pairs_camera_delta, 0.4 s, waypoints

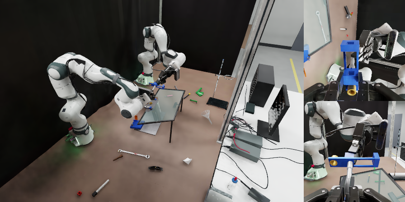R -5 -72 1309, 43 -43 80, 90 29 -32, 10. L 46 -142 1361, -64 68 -35, -12 -54 -83, 30. Camera 1122, 0 -80 -60

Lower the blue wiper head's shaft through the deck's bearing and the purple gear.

R: position x=+1 y=-2 z=-1 rotation rx=+0.0 ry=+0.1 rz=-0.1 grip=+26 | L: position x=+0 y=+0 z=+0 rotation rx=+0.0 ry=+0.0 rz=+0.0 grip=-30
